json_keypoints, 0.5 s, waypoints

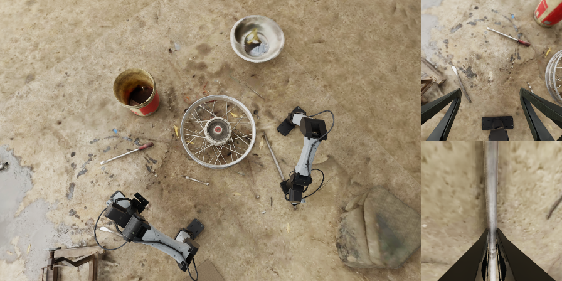R -227 -117 16, -10 5 -99, 47 88 0, 14. L 274 478 311, 49 -2 -87, -1 -100 2, 98. Camera 9 249 1465, 17 -18 -97, -73 -68 0
{"right": {"points": [-215.2, -122.7, 135.4, -234.8, -131.7, 16.1, -218.5, -101.6, 16.1]}, "left": {"points": [215.3, 480.3, 415.6, 273.5, 418.7, 312.2, 275.1, 536.9, 310.2]}}

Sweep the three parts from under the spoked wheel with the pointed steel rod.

{"right": {"points": [-222.0, -113.2, 134.6, -231.3, -119.6, 14.3, -217.7, -95.1, 15.2]}}
